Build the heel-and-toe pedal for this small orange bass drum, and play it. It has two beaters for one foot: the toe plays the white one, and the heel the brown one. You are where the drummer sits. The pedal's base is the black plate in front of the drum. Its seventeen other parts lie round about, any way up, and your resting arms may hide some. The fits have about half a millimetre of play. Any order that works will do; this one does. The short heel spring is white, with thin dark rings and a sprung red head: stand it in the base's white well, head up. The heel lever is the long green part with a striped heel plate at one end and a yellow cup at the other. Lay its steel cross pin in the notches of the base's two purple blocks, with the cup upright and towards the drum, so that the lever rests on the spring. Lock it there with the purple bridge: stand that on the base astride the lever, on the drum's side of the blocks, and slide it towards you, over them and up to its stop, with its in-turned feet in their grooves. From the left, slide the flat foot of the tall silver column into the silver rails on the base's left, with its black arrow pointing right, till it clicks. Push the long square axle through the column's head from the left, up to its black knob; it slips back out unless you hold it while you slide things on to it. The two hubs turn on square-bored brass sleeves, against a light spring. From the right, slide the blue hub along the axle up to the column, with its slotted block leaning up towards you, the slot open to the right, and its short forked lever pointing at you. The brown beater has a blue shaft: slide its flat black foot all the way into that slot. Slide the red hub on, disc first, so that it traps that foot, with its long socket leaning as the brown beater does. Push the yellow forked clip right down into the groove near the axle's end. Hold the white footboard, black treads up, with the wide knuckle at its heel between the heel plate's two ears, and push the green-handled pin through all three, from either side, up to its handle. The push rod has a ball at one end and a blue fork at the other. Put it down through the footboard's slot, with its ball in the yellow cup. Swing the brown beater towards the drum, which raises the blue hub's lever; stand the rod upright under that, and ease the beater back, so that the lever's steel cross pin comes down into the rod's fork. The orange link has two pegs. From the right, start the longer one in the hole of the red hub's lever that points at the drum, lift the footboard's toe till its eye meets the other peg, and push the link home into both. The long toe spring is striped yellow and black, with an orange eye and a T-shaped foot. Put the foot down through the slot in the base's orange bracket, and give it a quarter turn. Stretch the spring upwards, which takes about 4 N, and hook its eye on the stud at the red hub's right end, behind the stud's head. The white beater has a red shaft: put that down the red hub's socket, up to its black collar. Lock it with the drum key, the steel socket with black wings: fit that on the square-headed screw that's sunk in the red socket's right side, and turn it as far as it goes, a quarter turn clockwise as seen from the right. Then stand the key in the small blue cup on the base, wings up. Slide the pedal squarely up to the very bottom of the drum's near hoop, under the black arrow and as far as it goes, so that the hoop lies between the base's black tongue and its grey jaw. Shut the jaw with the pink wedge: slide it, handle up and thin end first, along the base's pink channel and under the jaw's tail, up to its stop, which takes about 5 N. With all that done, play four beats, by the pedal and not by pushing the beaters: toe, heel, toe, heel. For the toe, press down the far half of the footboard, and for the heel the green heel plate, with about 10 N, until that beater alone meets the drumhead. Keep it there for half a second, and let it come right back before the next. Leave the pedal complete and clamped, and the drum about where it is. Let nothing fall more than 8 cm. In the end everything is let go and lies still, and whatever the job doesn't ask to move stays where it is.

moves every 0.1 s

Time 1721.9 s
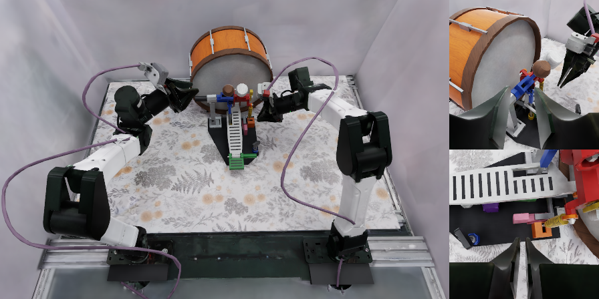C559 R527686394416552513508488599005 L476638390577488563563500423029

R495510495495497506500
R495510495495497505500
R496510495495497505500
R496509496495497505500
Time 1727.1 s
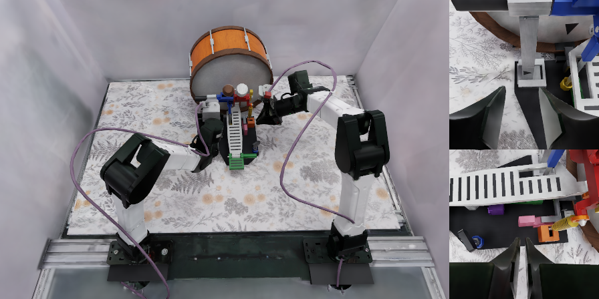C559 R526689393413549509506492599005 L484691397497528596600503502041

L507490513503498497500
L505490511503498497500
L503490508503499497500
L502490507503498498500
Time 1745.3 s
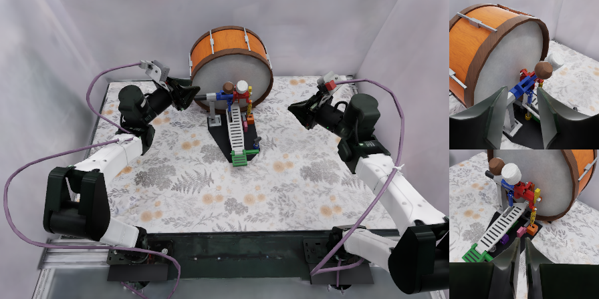C559 R546645375433510574574501567005 L476637393571488569569494428036

L496503495503505504500
L495503496503505504500
L494504497503504504500
L495506499502503504500
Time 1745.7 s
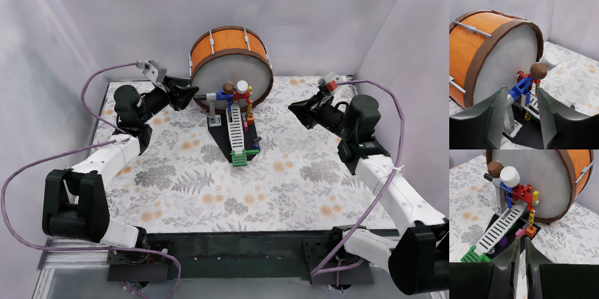C559 R546644375434508574575501566005 L475635391574486565566498425036

L496508501501502503500
L497509502
L496510503
L495510504
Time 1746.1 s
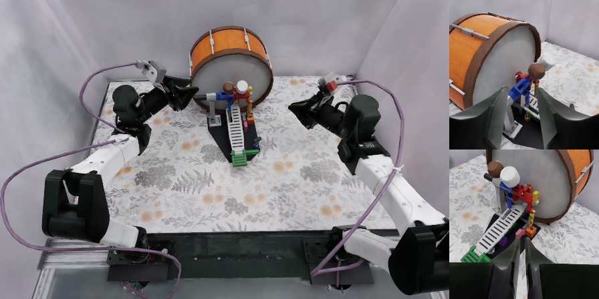C559 R546644375434508574575501566005 L475635390576486564564500423036

L496510504
L498510504
L499510503
L500510503
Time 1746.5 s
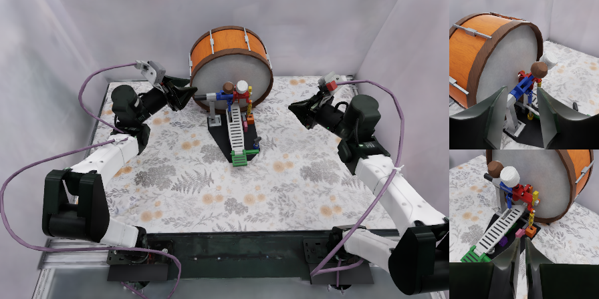C559 R546644375434508574575501566005 L474635390576486564565501424036

L500508502
L500506501
L500504500
L500503500
L500503500
L500503500
L500503500
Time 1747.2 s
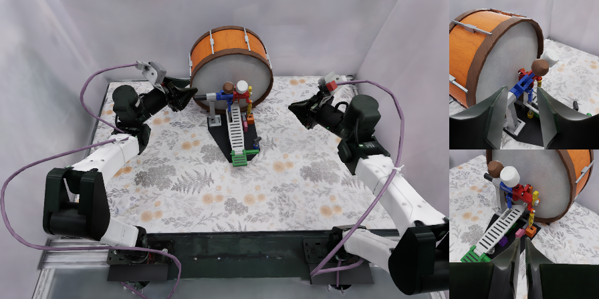C559 R546644375434508574575501566005 L474637391576487564565500424036

L500502500
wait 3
R497503504500499497500
R494505508500499494500
R489510516501499487500
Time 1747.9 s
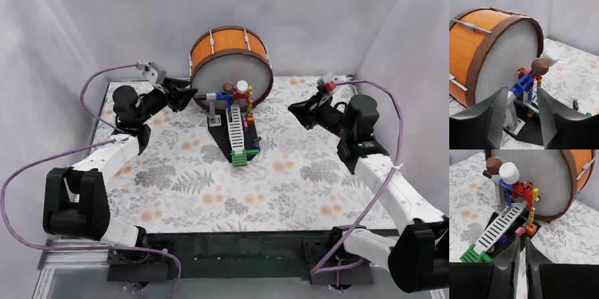C559 R546647376434511574575501567005 L474637391576487564565500424036

R484510523503498480500
R480507527506497475500
R481508528508497473500
R482512526508496471500
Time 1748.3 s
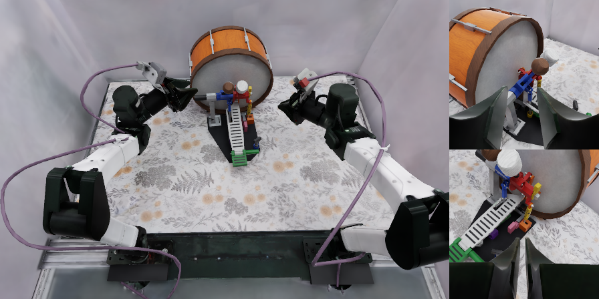C559 R540651382433522571571488570005 L474637391576487564565500424036

R483514524508496470500
R483514521508494470500
R483512519508493471500
R483512517508492471500
